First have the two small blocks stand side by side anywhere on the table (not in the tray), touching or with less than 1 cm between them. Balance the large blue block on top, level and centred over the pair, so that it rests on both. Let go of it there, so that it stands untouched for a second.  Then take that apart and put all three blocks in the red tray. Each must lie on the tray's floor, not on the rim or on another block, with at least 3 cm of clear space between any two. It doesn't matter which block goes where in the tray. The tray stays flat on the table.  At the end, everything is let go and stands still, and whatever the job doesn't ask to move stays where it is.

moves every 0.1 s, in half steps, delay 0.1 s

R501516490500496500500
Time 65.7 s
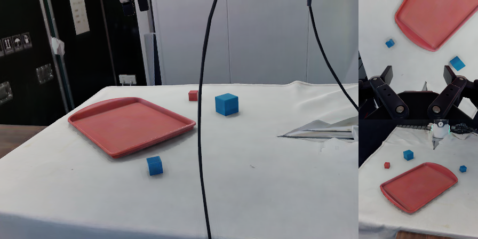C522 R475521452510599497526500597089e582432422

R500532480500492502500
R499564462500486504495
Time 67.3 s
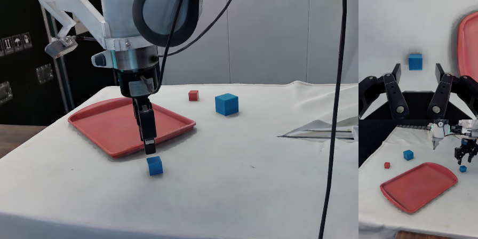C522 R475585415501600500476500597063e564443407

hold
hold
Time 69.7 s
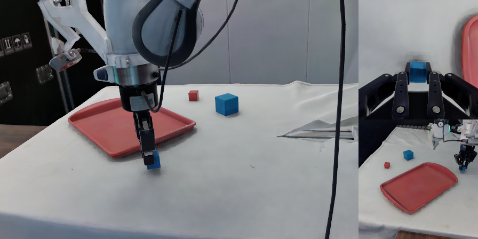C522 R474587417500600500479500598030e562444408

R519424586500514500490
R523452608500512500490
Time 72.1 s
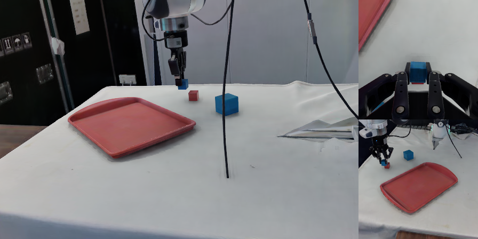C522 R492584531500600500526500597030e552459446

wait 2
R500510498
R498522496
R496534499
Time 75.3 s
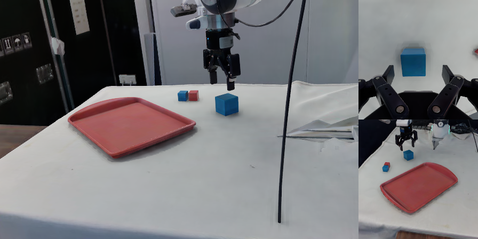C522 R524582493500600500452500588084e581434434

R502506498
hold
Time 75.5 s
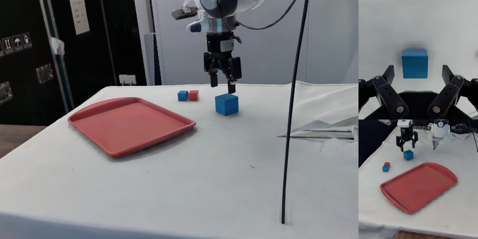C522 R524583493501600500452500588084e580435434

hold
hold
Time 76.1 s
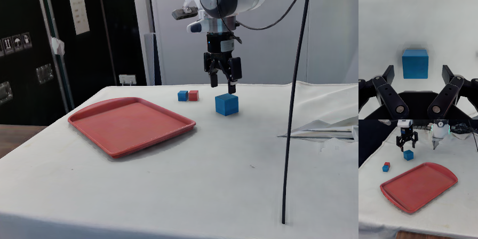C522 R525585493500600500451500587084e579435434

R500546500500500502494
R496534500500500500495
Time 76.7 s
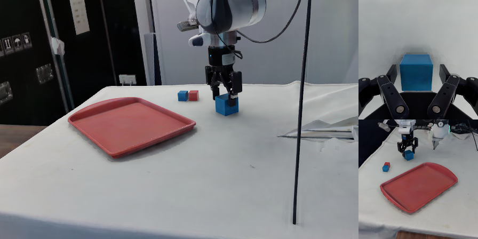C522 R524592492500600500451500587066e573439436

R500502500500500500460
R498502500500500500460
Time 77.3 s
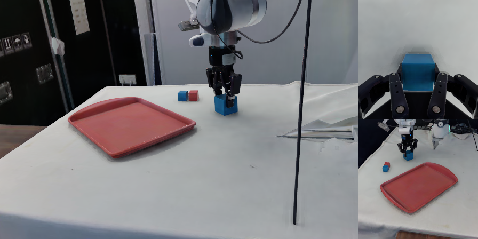C522 R524592493500600500453500588051e574438436

R481422525500530500490
R465404545500542500490
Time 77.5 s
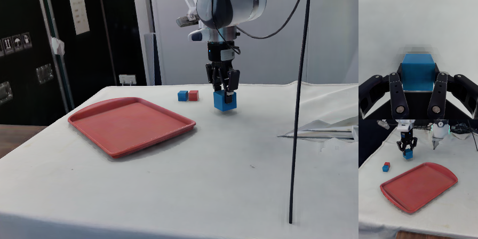C522 R523585494499600500462500593051e577436434

R443430579500548498490
R429462595500552496490
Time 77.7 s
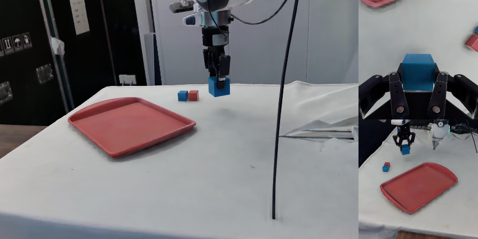C522 R517575502498600500480500598051e578436435

R420498602500552496490
R418508603500550498490
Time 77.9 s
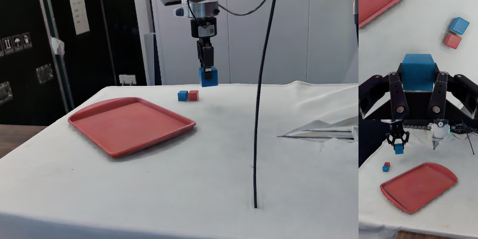C522 R509575513500600501500499600051e570441437

R432506585498542500490
R446510573498534500490
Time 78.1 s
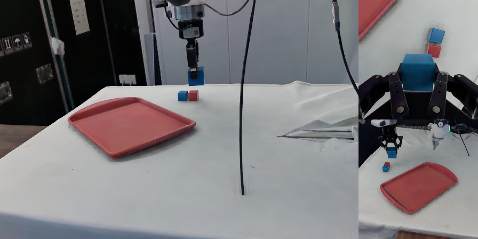C522 R501576522500600501516499599051e562447440

R465516543498522500490
R477522525500512500490
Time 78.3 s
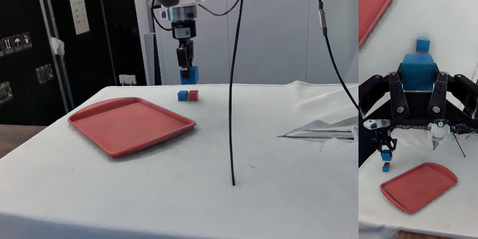C522 R497578528500600500525500597051e557451442

R493512507
R499500504
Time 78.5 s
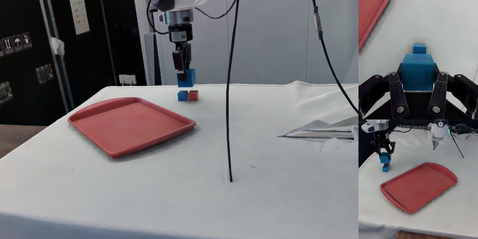C522 R497580528500600500527500596051e555454443

R500494502
R500496502
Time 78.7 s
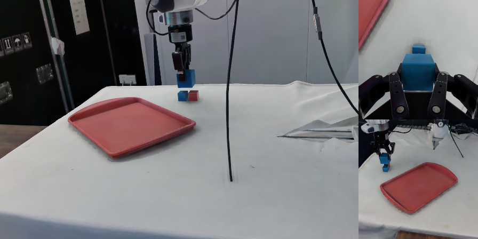C522 R496580529500600500527500596051e555454444

hold
hold
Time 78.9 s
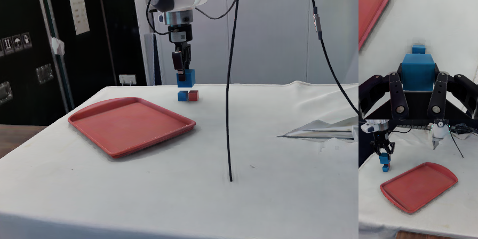C522 R497579529500600500527500596051e555454444

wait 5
R500510500
R500522500
R500526502
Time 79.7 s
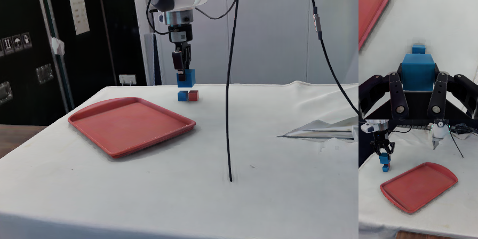C522 R497581528500600500527500596051e555454444

R499524504
R496514502
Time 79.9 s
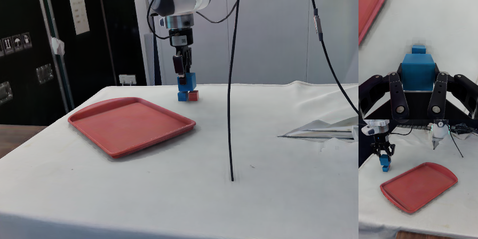C522 R497584529500600500527500596051e554455445

R498510502
R500508502500500500521
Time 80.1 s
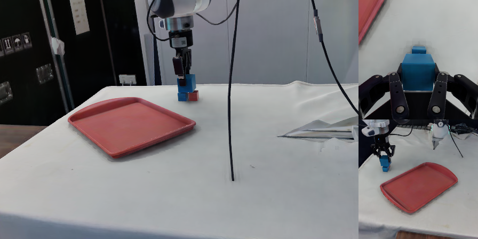C522 R497584529500600500527500596051e554456445

R500506502500500500521
R498502502500500500521
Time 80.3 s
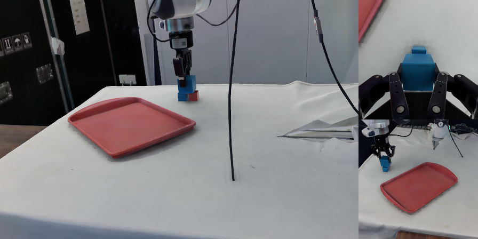C522 R497585529500600500527500596057e554456445

R498502502500500500515
R498502502500500500506
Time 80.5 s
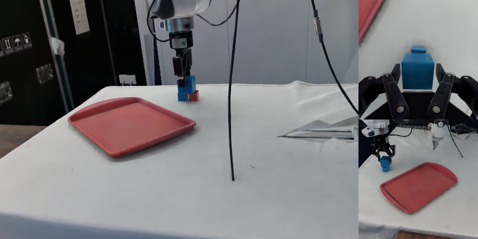C522 R496585529500600500527500596072e554456445

hold
hold
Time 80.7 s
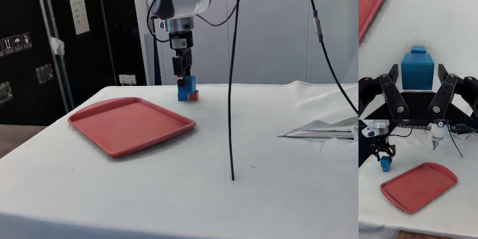C522 R496585529500600500527500596072e553456445

hold
R500490500500500500504
R500480500
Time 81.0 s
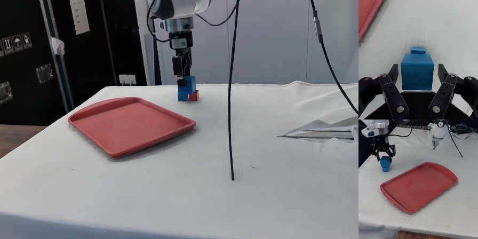C522 R496585529500600500527500596072e554456445

R502470500500500500508
R504468500500500500505
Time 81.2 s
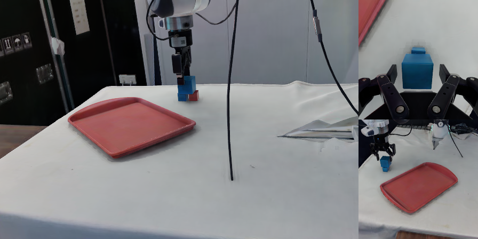C522 R496582529499600500527501596076e554455445

R504474498502500498507
R504478498
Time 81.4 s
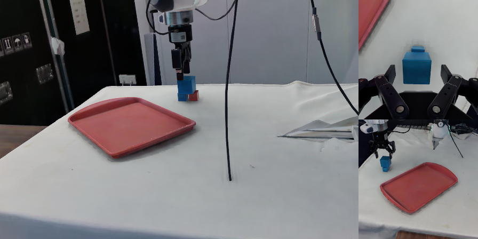C522 R496579529499600500527501596081e555454444

R503488496
R504494498
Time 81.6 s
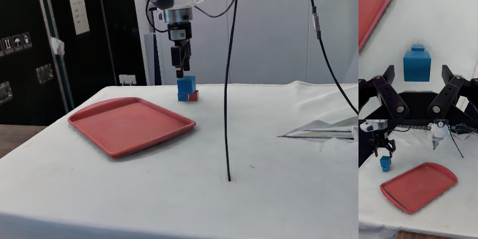C522 R496577529500600500526500596083e556453444

R506500499
hold
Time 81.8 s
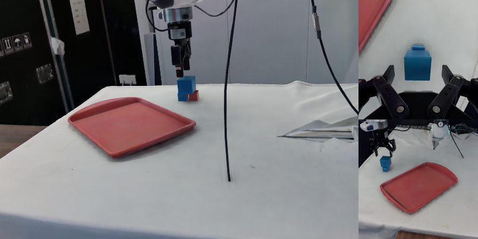C522 R496578529500600500527500596083e556453444

hold
hold
R506510497500502500500
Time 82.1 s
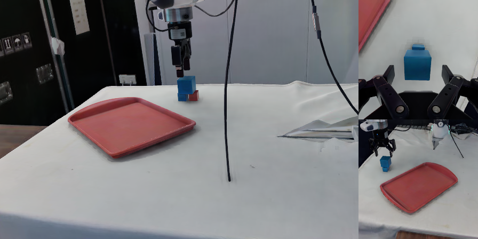C522 R496578529500600500527500596083e556453444

R509524495500504500500
R508536497500504500495
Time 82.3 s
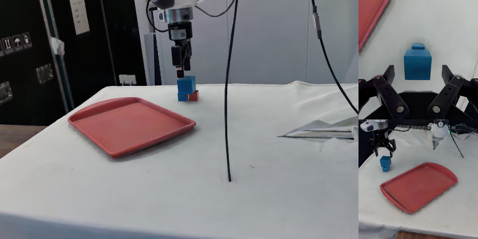C522 R498579528500600500528500596083e556453444

R500542500500502502495
R496532500500500502495
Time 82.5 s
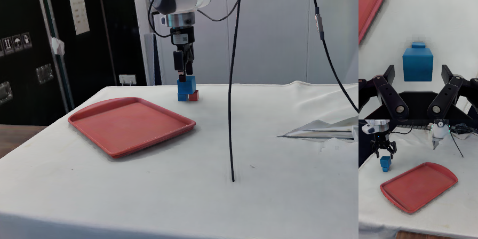C522 R498584528501600500529500596078e554455444

R498520502
R498506502500500500460
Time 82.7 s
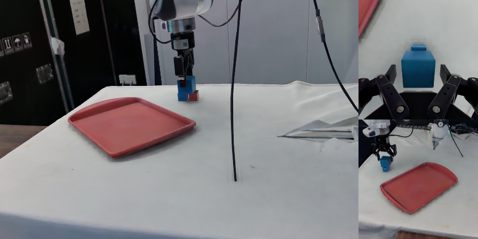C522 R498586528500600500529500596078e554456444

R496504500498500500460
R498504500498500500460
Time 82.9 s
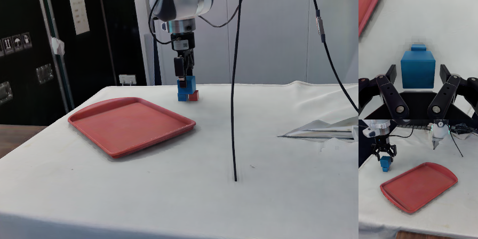C522 R498586528500600500529500596069e553456445

R498502500500500500460
R498500502500500502460
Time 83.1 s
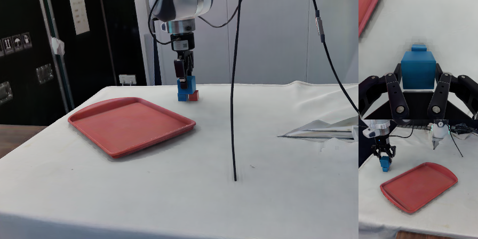C522 R498586528501600500529500596051e553456445

R498500500500500502460
R500502500500500500460
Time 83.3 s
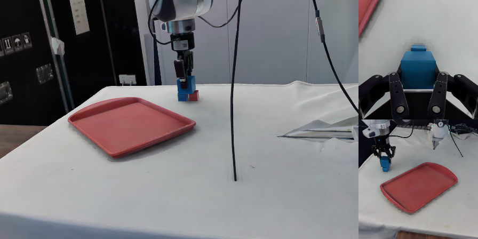C522 R498586528500600500529500596051e553456445

R500500500500500500460
hold
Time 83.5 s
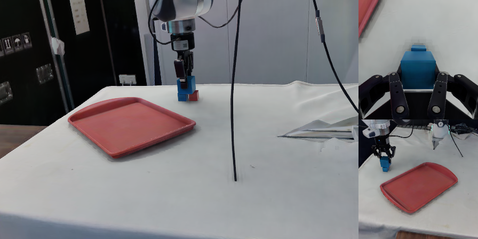C522 R498586528500600500529500596051e553456445

R496480497
R491460493
R461446462
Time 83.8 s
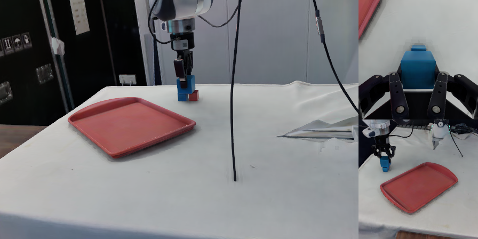C522 R497583528500600500529500596051e555455444

R436448435
R411474412
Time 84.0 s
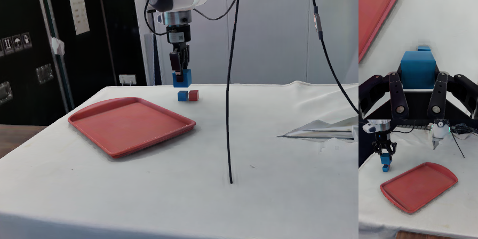C522 R490577521499600500529501596051e555453440

R408492410
R411500416
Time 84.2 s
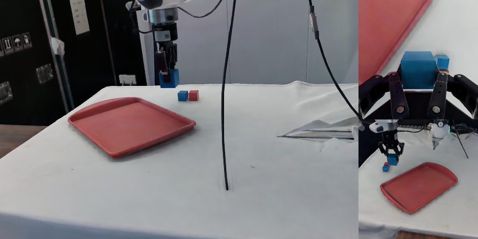C522 R480576511500600500528500596051e553453436

R409500418
R405498415
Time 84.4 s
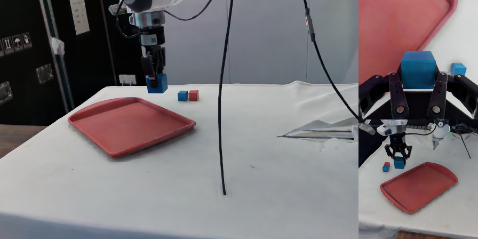C522 R471576502499600500529500596051e551455433

R405500413
R409510416
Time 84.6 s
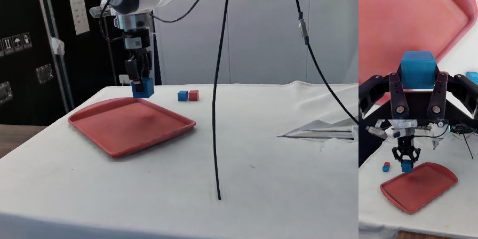C522 R460576492500600500528500596051e548457430

R412520420
R430544440
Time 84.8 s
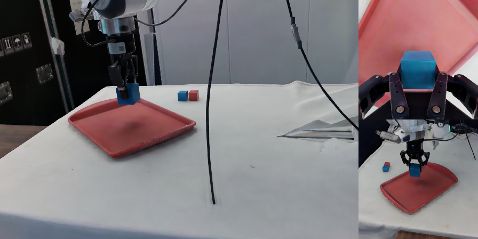C522 R451578483500600500528500596051e544461427

R444560454
R472560481
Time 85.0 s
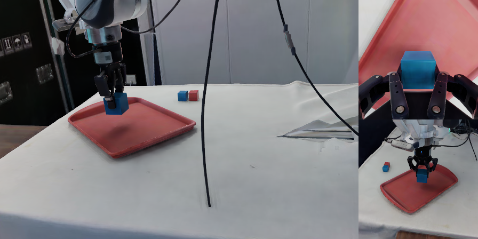C522 R446585478501600500529500596051e540467426

R483546494
R494524501
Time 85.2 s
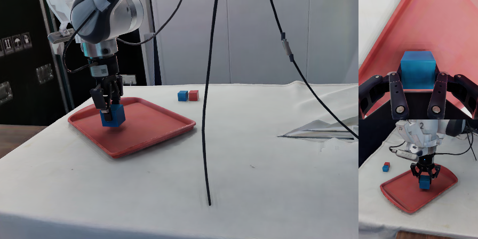C522 R444590477501600500529499596051e538470426

R496514500
R496506499500500500521
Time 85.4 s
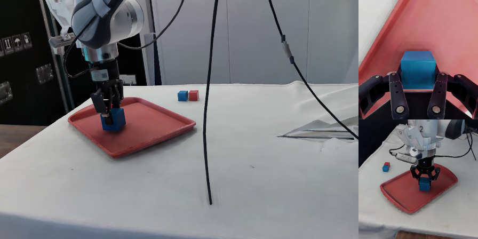C522 R444592477500600500529500596051e538471426

R498502498500500500521
R498500500500500500521
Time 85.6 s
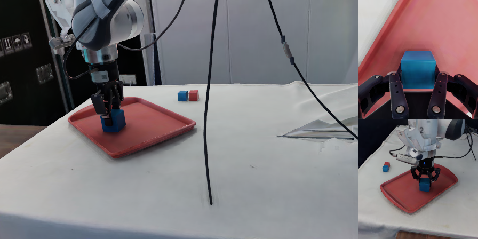C522 R444592477500600500529500596057e538472426

R498500500500500500515
R498500500500500500506
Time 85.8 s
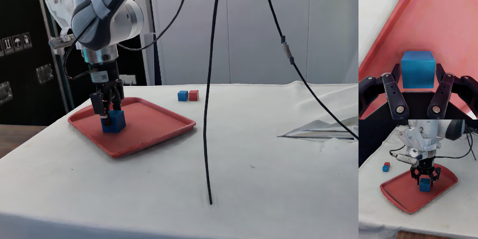C522 R444592477500600500529500596072e538472426

R498500502
R500500502
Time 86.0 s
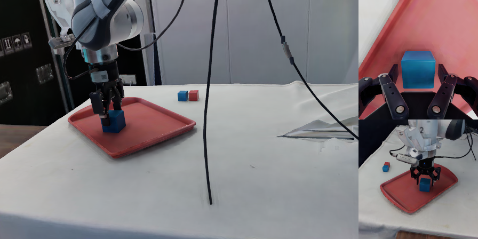C522 R444592477500600500529500596072e538472426

R500480500
R500460500
R516430514
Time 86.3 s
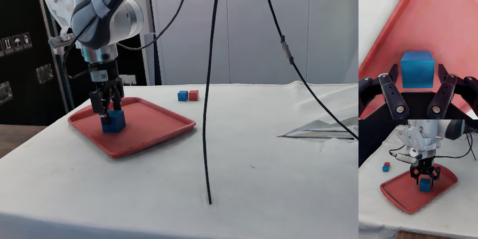C522 R443589477500600500529500596072e539470426

R532418530
R564442561
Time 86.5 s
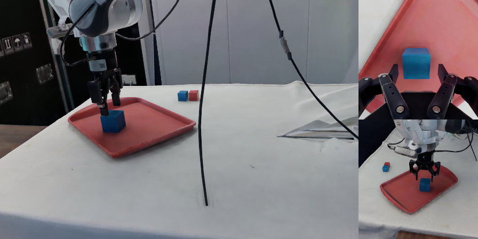C522 R446580480500600500529500596072e541465426

R580470579
R592498590
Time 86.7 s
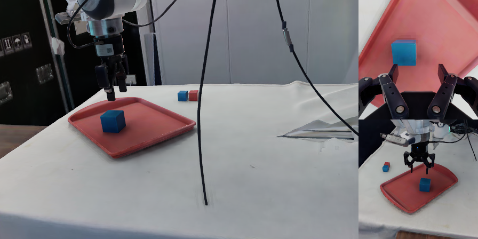C522 R454576488501600500529500596072e545461429

R585500586
R580496581500498502495
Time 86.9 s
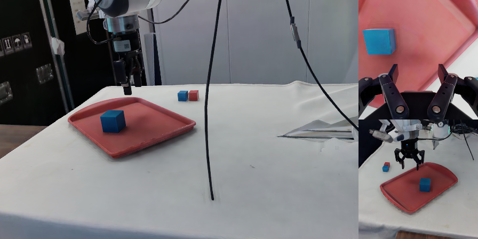C522 R463577498501600500529500596072e548458432

R583498583500498502495
R585502586500500500495
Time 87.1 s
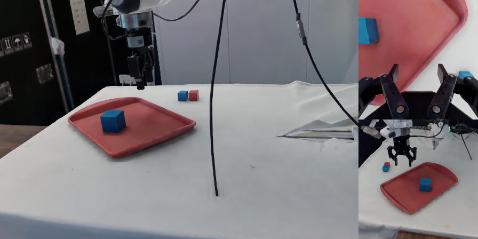C522 R471576507500600500529500596067e550456435

R583502585
R574510580
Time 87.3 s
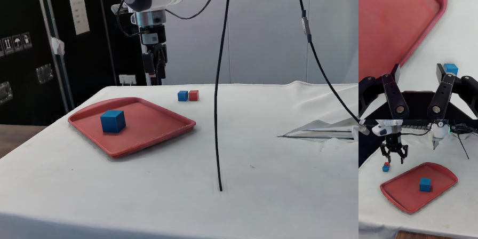C522 R481577517501600500529500596066e552455439

R571520574
R555540556
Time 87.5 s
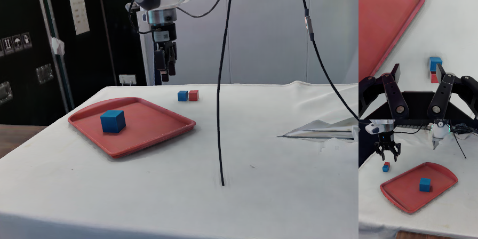C522 R488578525501600500529500596066e553455442

R537550538
R512546513
